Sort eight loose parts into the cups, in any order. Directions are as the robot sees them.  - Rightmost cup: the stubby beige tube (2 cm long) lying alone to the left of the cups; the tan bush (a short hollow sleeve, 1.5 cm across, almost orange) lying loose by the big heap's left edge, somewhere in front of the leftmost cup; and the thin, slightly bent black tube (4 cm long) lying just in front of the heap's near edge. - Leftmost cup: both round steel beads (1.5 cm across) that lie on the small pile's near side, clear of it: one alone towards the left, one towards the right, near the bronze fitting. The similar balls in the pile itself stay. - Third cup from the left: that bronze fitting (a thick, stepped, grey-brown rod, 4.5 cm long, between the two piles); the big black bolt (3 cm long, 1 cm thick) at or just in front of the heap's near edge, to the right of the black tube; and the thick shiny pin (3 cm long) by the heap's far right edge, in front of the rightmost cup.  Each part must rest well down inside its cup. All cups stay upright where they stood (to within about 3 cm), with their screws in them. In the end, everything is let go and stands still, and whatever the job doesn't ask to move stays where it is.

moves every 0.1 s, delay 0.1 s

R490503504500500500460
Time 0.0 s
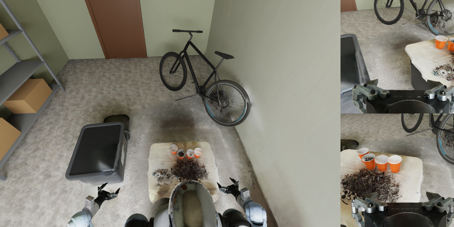C548 R588786345474559576595502531104e587743199 L393783336526556579595500468104e431758208

R481507508500500500460
R463511515500497501460e518504510
R452515520499496501460e527508518
R445517520498493500460
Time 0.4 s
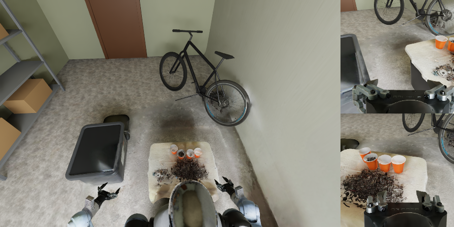C548 R577791350473560575595502533054e591746203 L393783336526556579595500468104e431758208

R445516520498491500469
R456512518498492500484
R466510515499493500494e521515530
R473509512499495500500e524507527
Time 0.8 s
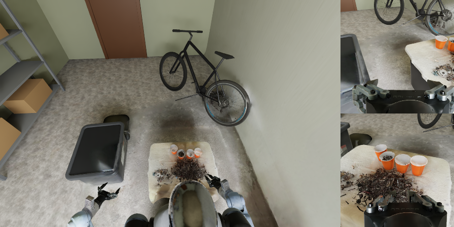C548 R560796357466562570591503542024e599753213 L393783336526556579595500468104e431758208

R476510510498495500500
R474510510498495499500
R472511511499494498500
R467512512498492498500
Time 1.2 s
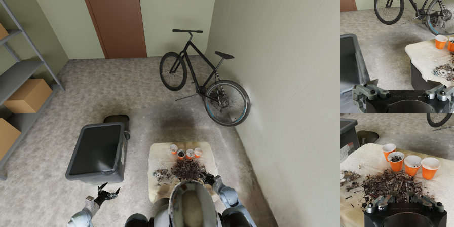C548 R550799361462564567588503547023e612753226 L393783336526556579595500468104e431758208

R465513514498493498500e539495563
R468512515498493497500
R466512513498493498500
R470511514498493496500e518493566
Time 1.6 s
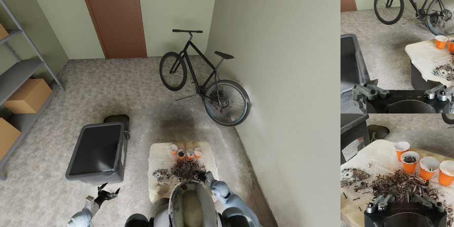C548 R535805367456567560583503556023e626752252 L393783336526556579595500468104e431758208

R471512513497493496500e516489569
R474509515498494495500
R474509514498494496500
R475509513498494495500
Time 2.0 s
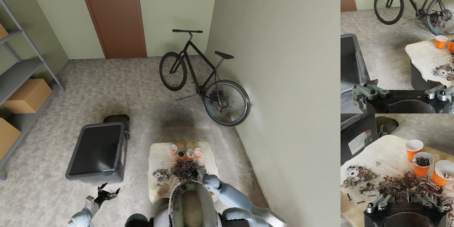C548 R524809371455571554578503562023e630750274 L393783336526556579595500468104e431758208

R477510513497495495500e495485560
R476509513497495495500
R476508515498494494500
R472509514497494494500e481480561
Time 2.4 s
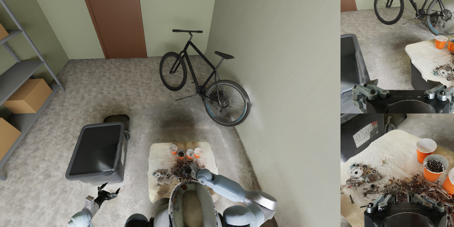C548 R512814376456577545573501569023e626744299 L393783336526556579595500468104e431758208

R473510517497494493500
R472509518497494493500
R472511517496494493500
R470512519496493492500e459468558
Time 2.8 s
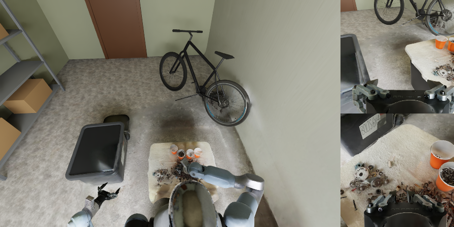C548 R502817380458583537567501574023e617738320 L393783336526556579595500468104e431758208

R467513521495493492500e451464556
R465514524496494493500
R464517526497495493500
R468522521497497494500e444483528
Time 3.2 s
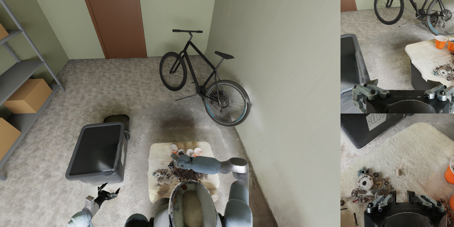C548 R487823386463589526559501580023e598727339 L393783336526556579595500468104e431758208

R471521522499498496500e449489520
R483519518
R490516513
R497509508e487495504
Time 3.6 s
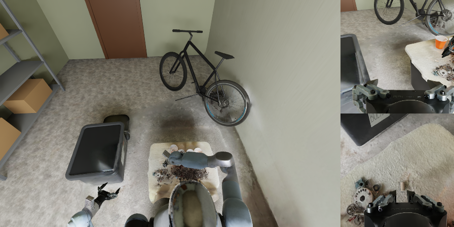C548 R476831392466591523557500582023e581724347 L393783336526556579595500468104e431758208

R499505501e492493504
R500499502
R499498502
hold
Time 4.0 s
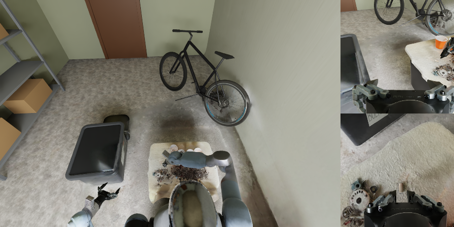C548 R476833393466591523557500582023e578723348 L393783336526556579595500468104e431758208

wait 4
R498509502
R496518504
R496521502e483500502
R498519502e483497503
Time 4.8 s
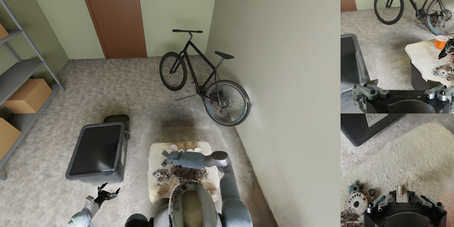C548 R474836394466591524557500582023e575724348 L393783336526556579595500468104e431758208

R498513505
R498511505
R499508502500500499478
R500506499499500499478e492495502
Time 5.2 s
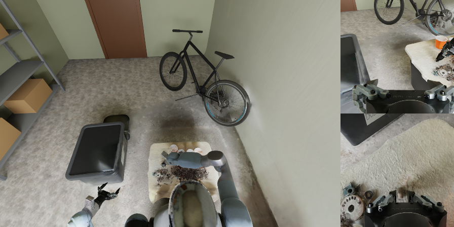C548 R473841396466591524557500582015e570723349 L393783336526556579595500468104e431758208

R500503499499500500486e495494502
R501503499500500500491
R502503498500500500491
R502503497500500499491
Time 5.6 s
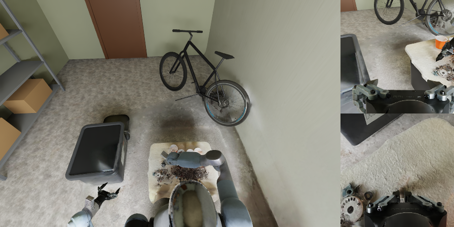C548 R472841396466591524558500582010e569722350 L393783336526556579595500468104e431758208

R501502497
R501502497
R501502497
R501502497
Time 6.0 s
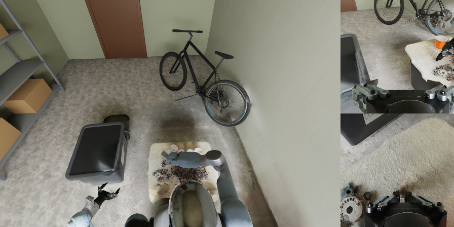C548 R472841397467591524558499582010e569722350 L393783336526556579595500468104e431758208

R501502497
R501502497
R501502497
R501502497
R501502498
R501502498
R500502498
R500502498
R501502498
R501502498
R500502498
R500502498
R501502498
R505492496
R509483494
R520467498499504501491
R528455504499508501491
R542457510497516500491e538469501
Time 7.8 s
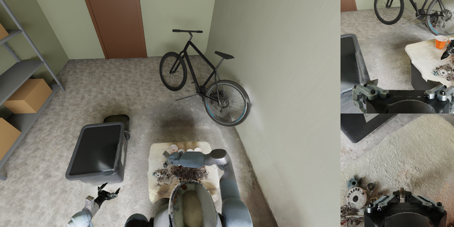C548 R480835393469592523561501579010e577718350 L393783336526556579595500468104e431758208

R547462513495523499491e535471499
R555472521494527498491
R556479525494528499491
R559484528494528498491
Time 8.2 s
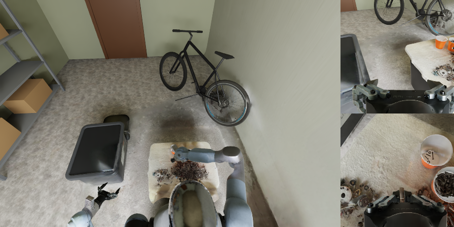C548 R501823397479595522584506554010e591709348 L393783336526556579595500468104e431758208

R559485529494528498491
R559485531494529498491
R561485532494530498491e518489494
R561485533495530498491
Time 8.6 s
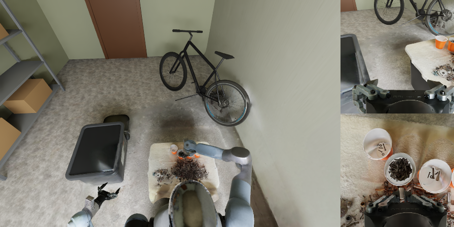C548 R525820404490598516598507517010e600707345 L393783336526556579595500468104e431758208

R563486533495530497491
R560495531496525498491
R556502531497519498491e509519492
R542516523498512499491e503529493
